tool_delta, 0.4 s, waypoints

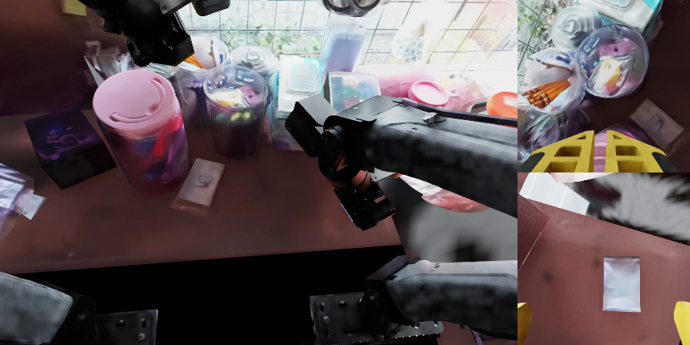R 206 481 296, 45 84 30, 43 9 -90, 92. L -90 274 388, 37 80 47, 45 29 -85, 4. Camera 555, 5 83 56, 100 -6 0

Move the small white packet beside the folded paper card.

R495525521490504496501 L501499498501500501499
